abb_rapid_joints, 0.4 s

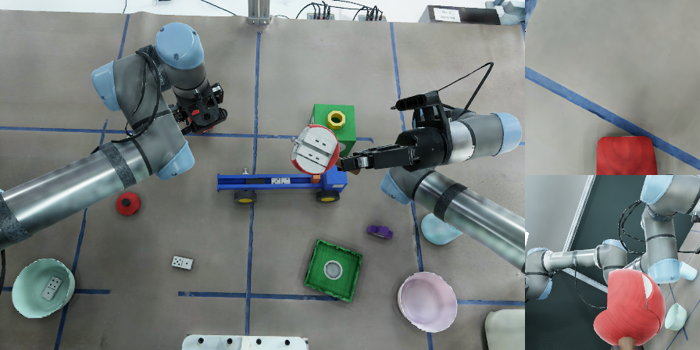R joints 44 -51 51 70 128 106, 416 -166 274, -26 96 9, 40 19 -90, 16. L joints -42 -143 -60 -106 -109 90, 640 142 36, 14 6 -99, -50 87 -1, 66. Camera 195 -22 807, 35 0 -94, 2 -100 1
T_ROB_R: MoveAbsJ [44.2,-51.1,50.6,69.8,127.8,106.3], vmax, fine, tool0;
T_ROB_R: g_MoveTo 15.7;
T_ROB_L: MoveAbsJ [-41.6,-143.1,-60.1,-106.1,-109.3,90.5], vmax, fine, tool0;
T_ROB_L: g_MoveTo 66.1;

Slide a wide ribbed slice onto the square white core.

T_ROB_R: g_MoveTo 0.0;
T_ROB_L: MoveAbsJ [-41.3,-143.3,-59.0,-107.1,-109.2,90.2], vmax, fine, tool0;
T_ROB_L: g_MoveTo 66.0;
